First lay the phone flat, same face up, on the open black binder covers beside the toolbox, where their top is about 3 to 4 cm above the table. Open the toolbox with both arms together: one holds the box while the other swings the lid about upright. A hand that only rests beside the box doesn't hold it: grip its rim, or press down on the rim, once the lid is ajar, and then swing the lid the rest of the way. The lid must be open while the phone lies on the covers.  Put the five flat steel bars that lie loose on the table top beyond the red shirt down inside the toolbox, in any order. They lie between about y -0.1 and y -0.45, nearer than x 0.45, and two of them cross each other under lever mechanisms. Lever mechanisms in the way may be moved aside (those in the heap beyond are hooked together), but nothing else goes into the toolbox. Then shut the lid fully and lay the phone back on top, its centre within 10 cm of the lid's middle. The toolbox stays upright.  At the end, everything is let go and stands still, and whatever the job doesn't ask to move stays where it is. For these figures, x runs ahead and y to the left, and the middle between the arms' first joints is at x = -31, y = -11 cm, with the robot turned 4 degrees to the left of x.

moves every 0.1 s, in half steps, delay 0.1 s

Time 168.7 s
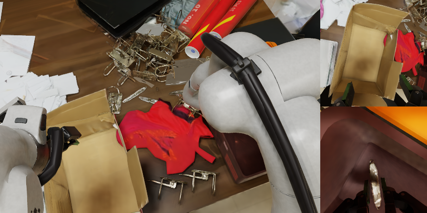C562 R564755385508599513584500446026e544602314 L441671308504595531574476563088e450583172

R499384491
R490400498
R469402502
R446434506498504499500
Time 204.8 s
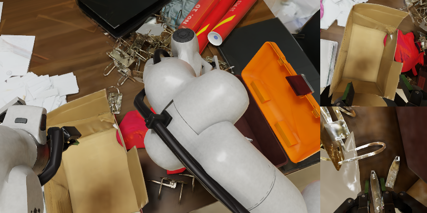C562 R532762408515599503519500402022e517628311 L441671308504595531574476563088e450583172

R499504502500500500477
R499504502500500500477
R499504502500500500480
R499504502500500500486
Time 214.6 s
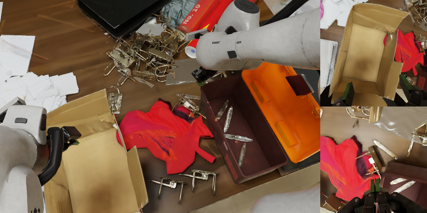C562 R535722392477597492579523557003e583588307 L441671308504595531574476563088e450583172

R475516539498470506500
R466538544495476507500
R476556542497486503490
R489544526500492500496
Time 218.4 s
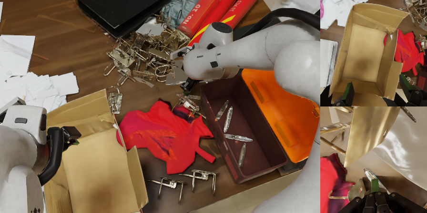C562 R527761402475596485566528570000e583620333 L441671308504595531574476563088e450583172

R501508503
R502508501
R500508500
R500506500
R500506500
R500506500
R500506500
R500506500
R500506500
R500506500
R500506500
R500506500
R500506500
R500506500
R500506500
R506506511
R512506522
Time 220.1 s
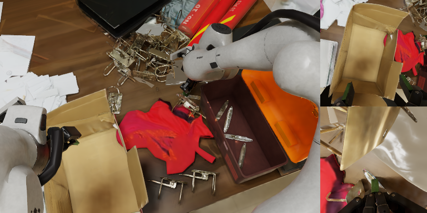C562 R527762403475596486566527570000e583621333 L441671308504595531574476563088e450583172

R518506529
R517506527
R509506515
R505506504
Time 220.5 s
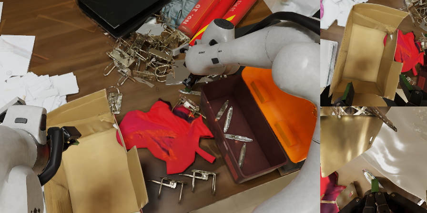C562 R529762408475596486566527570000e583623334 L441671308504595531574476563088e450583172

R503500499
R503494499
R501478498503490499514
R500464496504478500500
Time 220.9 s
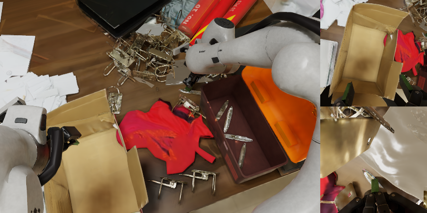C562 R530761408476596486565527571001e583623334 L441671308504595531574476563088e450583172

R496466494507472499508
R499482493509470499500
R499492493511468500500
R497488497511468500506
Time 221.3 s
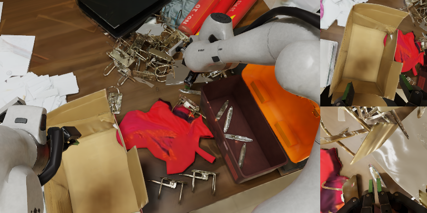C562 R529756408480597487548522585009e583619332 L441671308504595531574476563088e450583172

R499484497511468500511
R498484495511468500509
R498486495511468500509
R498486495511468500505
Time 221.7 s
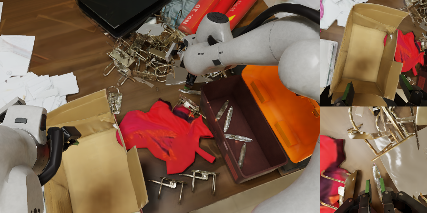C562 R528753408483598490525514596020e583617331 L441671308504595531574476563088e450583172

R499492497506482500506
R502496496
hold
hold
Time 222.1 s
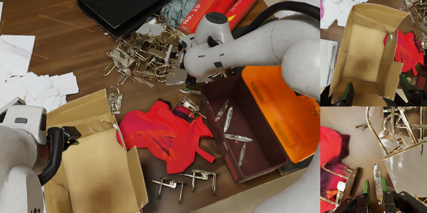C562 R528752407484598492515511598026e584616330 L441671308504595531574476563088e450583172

hold
hold
hold
hold
hold
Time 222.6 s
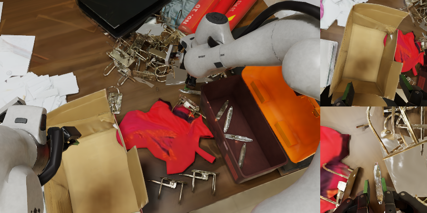C562 R528752407484598492515510598026e584615330 L441671308504595531574476563088e450583172

hold
R501514503505502498500
R501530507512504498500
R500526504510504498500
R499522502
R503518503
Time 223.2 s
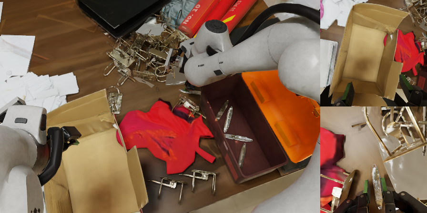C562 R528756407484599498517505598026e583617331 L441671308504595531574476563088e450583172

R501524503
R498524504
R498516504
R501514503
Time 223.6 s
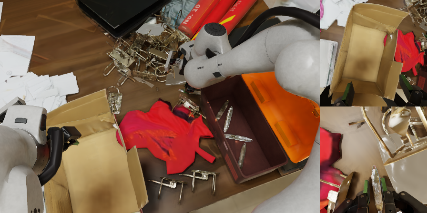C562 R528760407484599497517505598026e583619332 L441671308504595531574476563088e450583172

R500514504
R500514504
R498510504
R499510502
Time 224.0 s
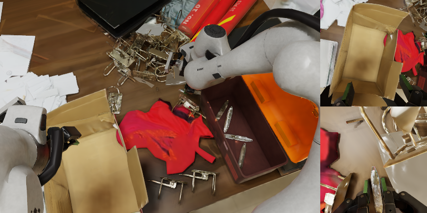C562 R528762407484599497517505598026e582620333 L441671308504595531574476563088e450583172

R500506504500500500474
R500504504500500500474
R501502503500500500476
R500502500500500500486
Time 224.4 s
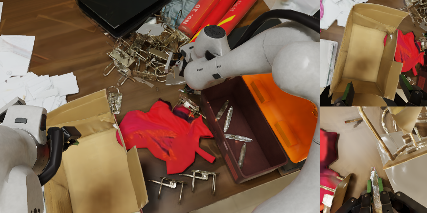C562 R528762408484599497517505598014e582620333 L441671308504595531574476563088e450583172

R500502500500500500486
R500502500500500500486
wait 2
R500488500
R500476500
R500430500
R502394496
R502374494
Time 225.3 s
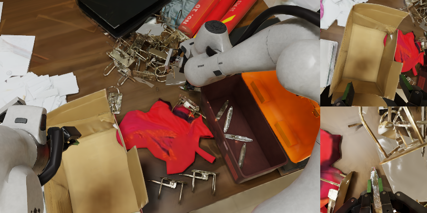C562 R528754409484599498517505598014e583616330 L441671308504595531574476563088e450583172

R502384490
R517400481
R535404469498504499490
R550434458500516500490
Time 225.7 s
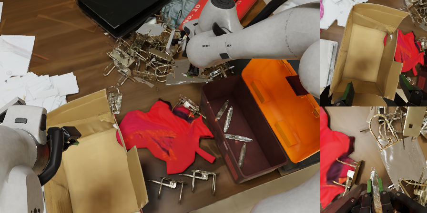C562 R530730407485599498517505598014e585601320 L441671308504595531574476563088e450583172

R550466454503524499490
R541488459503522499490
R545494460503520499490
R552496459503522499490
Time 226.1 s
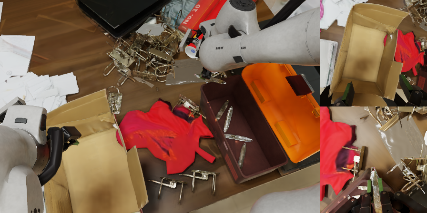C562 R541723399486599501532504595014e587590309 L441671308504595531574476563088e450583172

R553504455504522500490
R548516457504522500490
R545526460503524499490
R542530466503522499490
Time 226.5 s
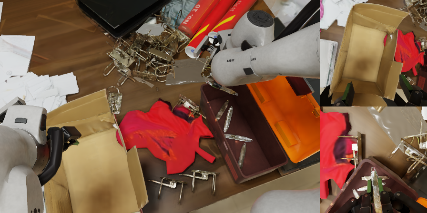C562 R552726390487599505548502588014e587586302 L441671308504595531574476563088e450583172

R531542478503512499490
R521554485e500518526
R516564487e502526538
R509566493
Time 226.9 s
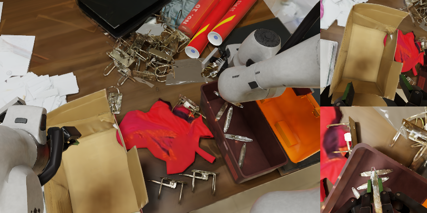C562 R558736385487599507555501584014e588588305 L441671308504595531574476563088e450583172

R504562500
R500560504
R502536505
R503526503
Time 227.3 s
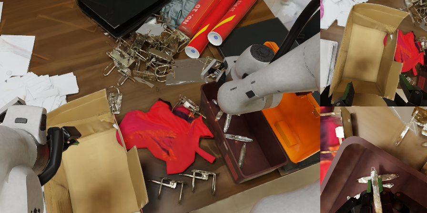C562 R558749385487599507554501584014e588595314 L441671308504595531574476563088e450583172

R502526501
R499534502
R500528504
R503516503
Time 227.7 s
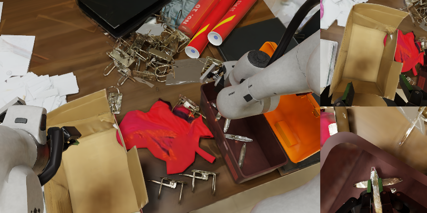C562 R559755384487599507554501584014e588599318 L441671308504595531574476563088e450583172

R501512503
R501512503
R501514503
R502508501
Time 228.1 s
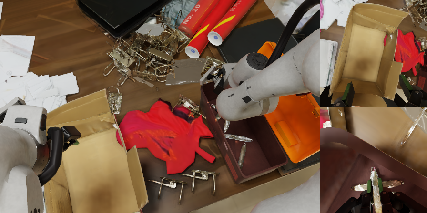C562 R559758385487599507554501584014e587601320 L441671308504595531574476563088e450583172

R501506503
R501506503
R501506503500500500514
R501502503500500500512
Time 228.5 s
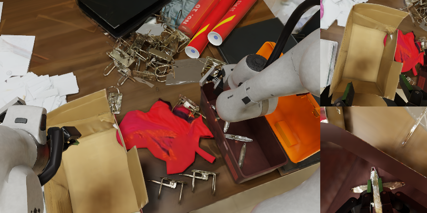C562 R559760385487599507554501584014e587602321 L441671308504595531574476563088e450583172

R504498502501500498512
R503498499500500500511
hold
hold
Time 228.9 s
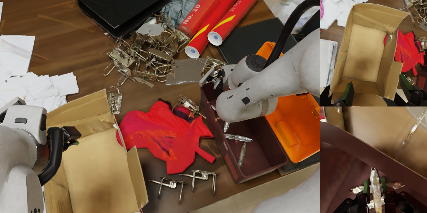C562 R559760385488599507554501584026e587603321 L441671308504595531574476563088e450583172

hold
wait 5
R500454500
R500406500
R506376496
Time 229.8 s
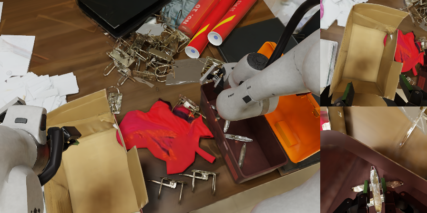C562 R559754385487599508555500584026e588599318 L441671308504595531574476563088e450583172

R509384493
R516398498494506504506
R529396499491514507506
R539394501487516510511
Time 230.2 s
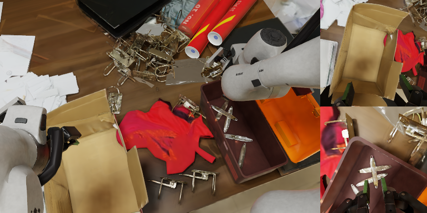C562 R562730385487599506558503582029e588585300 L441671308504595531574476563088e450583172

R539398499487516510506
R540400502487516510512
R542398502488518508507
R542398502487518510512
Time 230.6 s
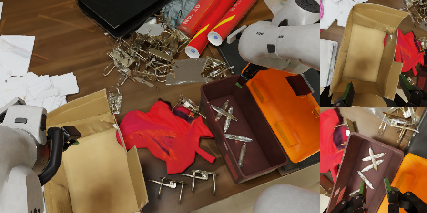C562 R571708385481598499568513572042e583577287 L441671308504595531574476563088e450583172

R542398502487516510506
R550404504487516510512
R557408504485518509507
R563442505485522511516
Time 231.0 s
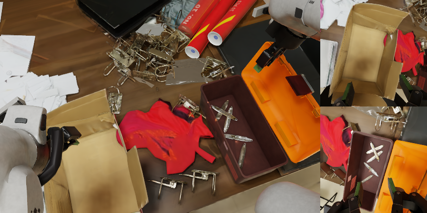C562 R581687385474596493575525561056e580575281 L441671308504595531574476563088e450583172

R568472504485522511510
R556498506488516508508
R555504508489514506509
R552508506489516506510
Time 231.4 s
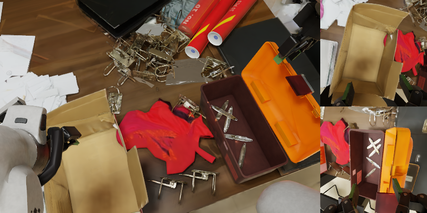C562 R594681386466593488581536547069e588577284 L441671308504595531574476563088e450583172

R555516503489514506508
R546514504491512505500
R526514504493508501506
R517516501496506500506
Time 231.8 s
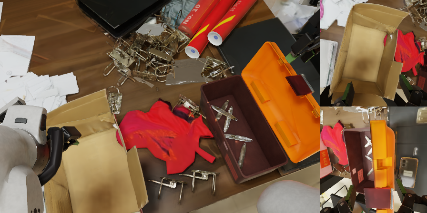C562 R603684386460591486583542536079e595580288 L441671308504595531574476563088e450583172

R513520501496504500505
R514518502497504501500
R512514503497504501500
R512514503497504501500e502506512
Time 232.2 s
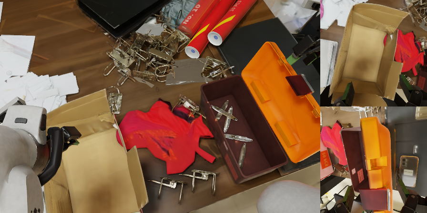C562 R605687386458590485584544532084e598582290 L441671308504595531574476563088e450583172

R512512503497504501500e502506512
R510512502497504501500
R508508501
R506506502
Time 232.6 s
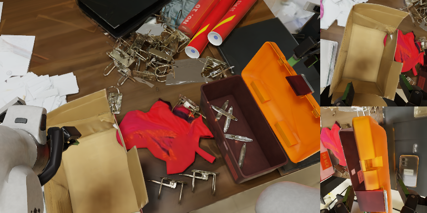C562 R607690386457589484584546529084e599583291 L441671308504595531574476563088e450583172

R503502503
R503502503
R504502502
R504502502
R504502502
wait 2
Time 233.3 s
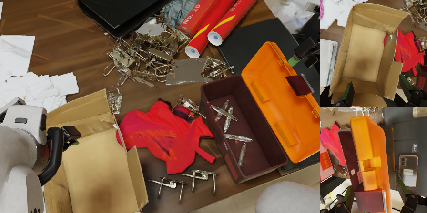C562 R607690386457589484584546529084e599583292 L441671308504595531574476563088e450583172

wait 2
R489522495
R480544492
R470556490
R470550490
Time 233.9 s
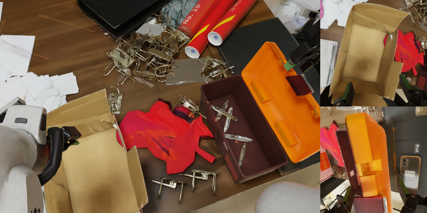C562 R604696385457589484584546529084e598583292 L441671308504595531574476563088e450583172

R464518487506502485493
R456494486510502470493
R446478480512500460493
R445484477514500462500
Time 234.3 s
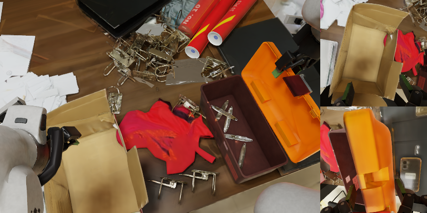C562 R597699383471595489590531531077e591579288 L441671308504595531574476563088e450583172

R456500480512500466500
R456504480512500466500
R453506478510500465500
R455508479513500464500
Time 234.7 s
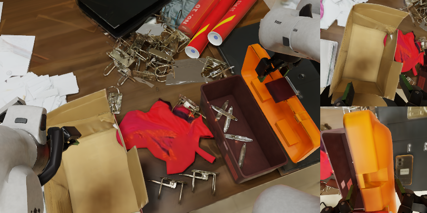C562 R587697380497600498594504533076e574574277 L441671308504595531574476563088e450583172

R460512481513502464500
R464514483513502464500
R462520482511500463505
R460522481513500464505
